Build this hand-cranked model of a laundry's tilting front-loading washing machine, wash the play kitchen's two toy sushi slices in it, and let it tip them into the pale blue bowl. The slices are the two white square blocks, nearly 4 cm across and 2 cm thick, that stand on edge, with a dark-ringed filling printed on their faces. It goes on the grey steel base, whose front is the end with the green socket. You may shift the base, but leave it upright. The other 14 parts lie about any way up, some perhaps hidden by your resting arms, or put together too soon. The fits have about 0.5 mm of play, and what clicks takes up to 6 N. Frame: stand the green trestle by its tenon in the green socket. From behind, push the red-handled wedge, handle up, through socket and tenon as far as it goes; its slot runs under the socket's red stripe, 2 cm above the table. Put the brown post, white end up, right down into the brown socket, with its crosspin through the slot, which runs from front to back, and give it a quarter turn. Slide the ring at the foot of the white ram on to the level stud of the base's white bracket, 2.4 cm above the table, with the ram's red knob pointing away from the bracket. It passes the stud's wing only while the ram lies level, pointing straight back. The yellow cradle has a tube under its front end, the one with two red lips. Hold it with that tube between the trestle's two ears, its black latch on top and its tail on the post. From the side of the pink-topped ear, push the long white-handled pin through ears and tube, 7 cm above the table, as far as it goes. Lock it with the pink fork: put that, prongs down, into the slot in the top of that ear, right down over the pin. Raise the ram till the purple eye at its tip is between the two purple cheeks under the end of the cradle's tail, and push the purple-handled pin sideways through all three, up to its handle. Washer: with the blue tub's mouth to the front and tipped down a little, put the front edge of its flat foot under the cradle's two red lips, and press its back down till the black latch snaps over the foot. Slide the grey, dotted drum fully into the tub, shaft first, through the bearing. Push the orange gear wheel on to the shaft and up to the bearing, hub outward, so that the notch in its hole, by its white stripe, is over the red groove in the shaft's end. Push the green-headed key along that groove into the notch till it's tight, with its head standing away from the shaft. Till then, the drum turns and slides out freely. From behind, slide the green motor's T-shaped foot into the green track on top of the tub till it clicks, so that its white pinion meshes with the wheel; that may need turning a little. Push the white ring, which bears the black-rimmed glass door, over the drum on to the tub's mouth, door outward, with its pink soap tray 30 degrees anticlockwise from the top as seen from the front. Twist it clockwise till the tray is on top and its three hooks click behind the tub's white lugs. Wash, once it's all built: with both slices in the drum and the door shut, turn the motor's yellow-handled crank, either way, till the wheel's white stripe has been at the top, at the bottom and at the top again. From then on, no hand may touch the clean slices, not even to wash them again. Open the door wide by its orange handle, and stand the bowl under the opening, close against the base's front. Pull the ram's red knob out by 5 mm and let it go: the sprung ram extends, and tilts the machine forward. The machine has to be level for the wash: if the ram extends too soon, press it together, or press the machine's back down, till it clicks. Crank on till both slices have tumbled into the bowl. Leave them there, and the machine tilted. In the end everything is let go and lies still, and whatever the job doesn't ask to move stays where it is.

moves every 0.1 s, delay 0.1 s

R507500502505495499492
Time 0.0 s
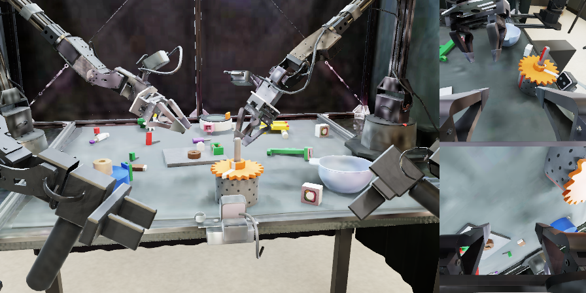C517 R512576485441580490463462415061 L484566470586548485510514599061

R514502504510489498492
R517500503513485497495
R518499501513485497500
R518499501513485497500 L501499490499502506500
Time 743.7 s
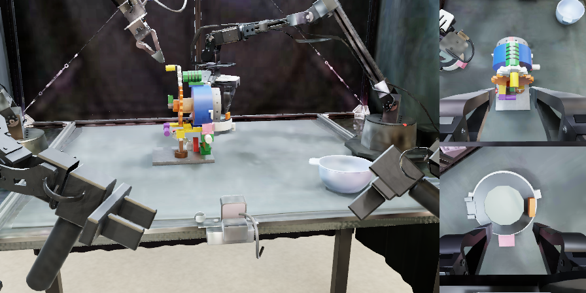C517 R497579577503600507592500461054 L465535516558581508485501599044

R488500489499497500500
R487500486
R489498487
R490497488
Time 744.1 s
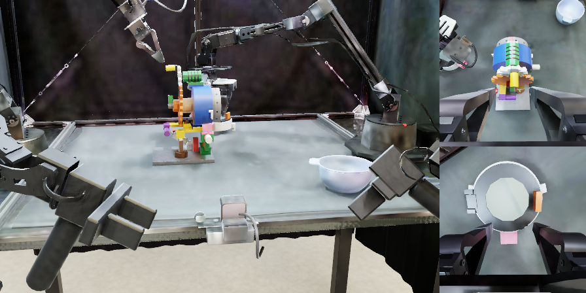C517 R495581575505600506593498463054 L465535516558581508485501599044

R491497490
R491498490
R492496492
R492496493
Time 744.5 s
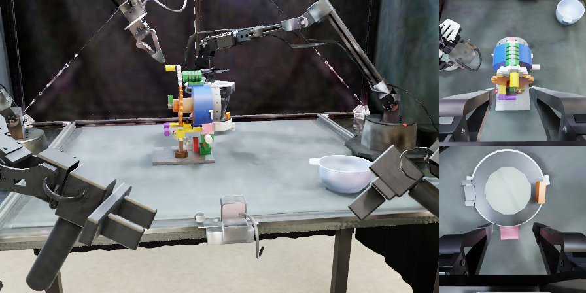C517 R494583573505600506593497463054 L465535516558581508485501599044

R491496492
R492495493
R492494493
R493494494
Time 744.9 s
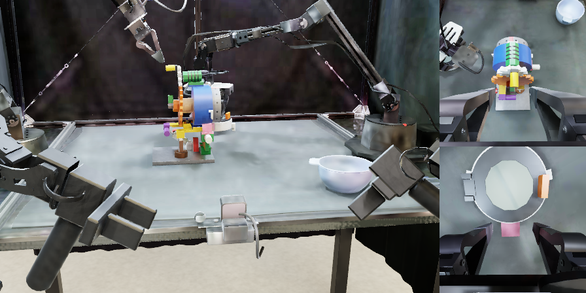C517 R493584571505600506593497463054 L465535516558581508485501599044

R494494495
R494493496
R495493496
R495493497
R495493497
R495493496
R495493496
R495493496
R495493496
R496493497
R496494497
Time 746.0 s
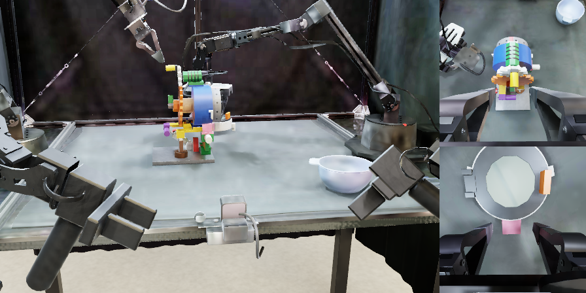C517 R492584570505600506593498463054 L465535516558581508485501599044

R497494498
R497494499
R498495500
R498495500
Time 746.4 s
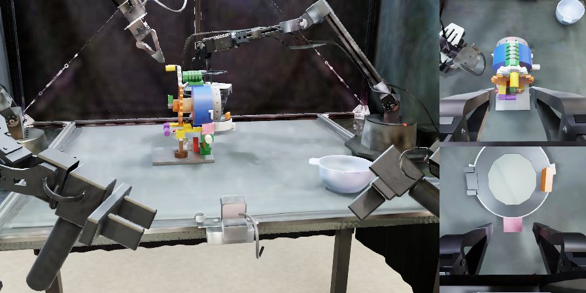C517 R491583570504600506593498463054 L465535516558581508485501599044

R499496500
R499496499
R499496499
R498495499
R498495499
R499496499
R499496500
R499496500
R499496499
R499496500
R499496500
R499496500
R500497499
R499496499
R499496500
R500497499
R500497499
R500497499
R500497499
R500497500
R500496499
R500497499
R499496501
R500496501
R500497501
R499497500
R500497501
R500497501
R500497501
R499496501
R501504500
R502510500
R502509500
R502510500
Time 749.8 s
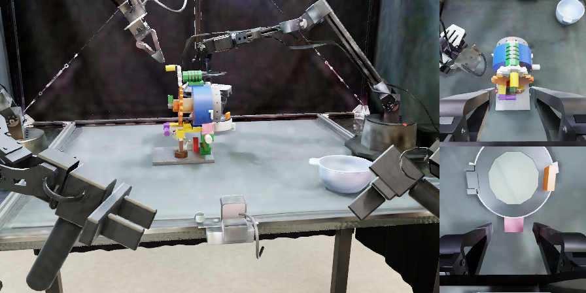C517 R491585570503600506593499463054 L465535516558581508485501599044

R503511501
R502512500
R503513501
R503514501
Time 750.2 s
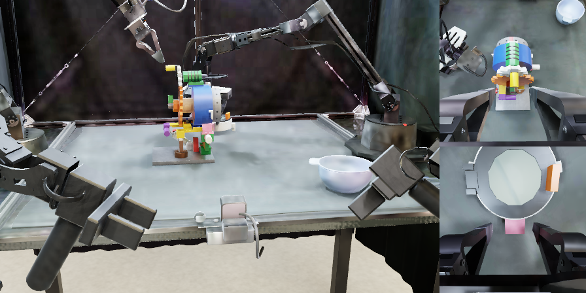C517 R490586570502600507593501464054 L465535516558581508485501599044

R504515501
R504514500
R504514501
R504512501
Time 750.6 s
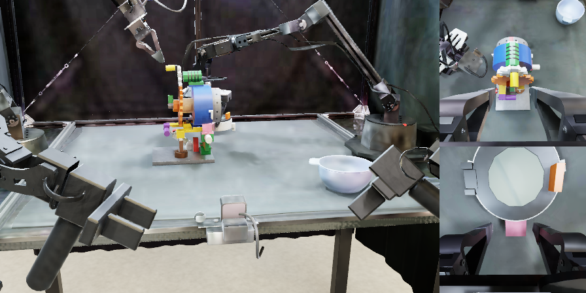C517 R490588570501600507593501464054 L465535516558581508485501599044

R503509502
R503508501
R503506501
R503506501
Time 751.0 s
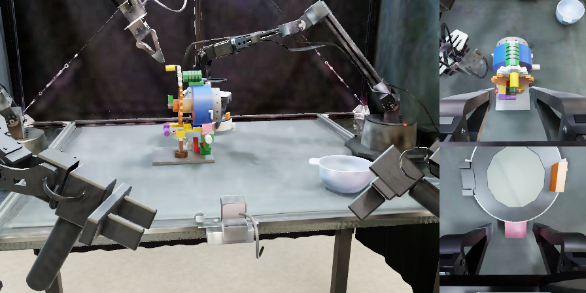C517 R490589570502600507593501464054 L465535516558581508485501599044

R503506501
R503506502
R503506502
R502506501
R503506502
R503506502
R502506501
R502506501
R502506501
R503506502
R503506502
R502505501
R502504501
R502504501
R502504502
R502504501
R502504501
R502503501
R502504502
R502504501
R502503501
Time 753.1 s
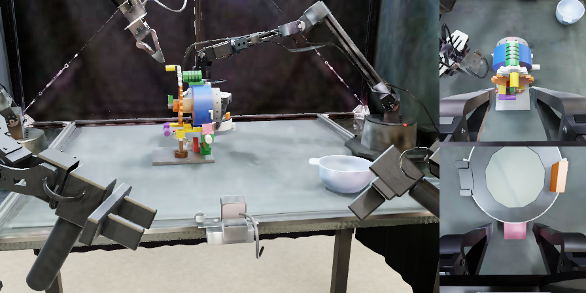C517 R490590570503600506593500464054 L465535516558581508485501599044

R502502501
R502502501
R501502501
R501502501
R501502501
R501502501
R502505501
R502508501
R503508501
R502504501
R501502500
